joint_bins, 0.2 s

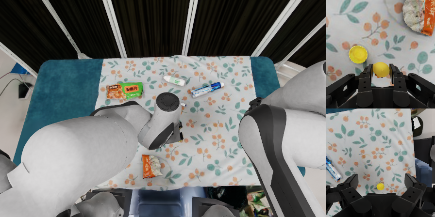R joints -1 -41 0 -152 1 112 46, 332 -256 324, 1 2 -100, -100 5 -1, 85. L joints -39 4 4 -150 -4 153 87, 349 8 88, -4 -1 -100, -30 96 0, 30. Camera 154 2 881, 37 4 -93, 10 -99 0

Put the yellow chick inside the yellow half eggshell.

128 128 128 128 128 128 128 255 124 134 126 133 128 129 122 0
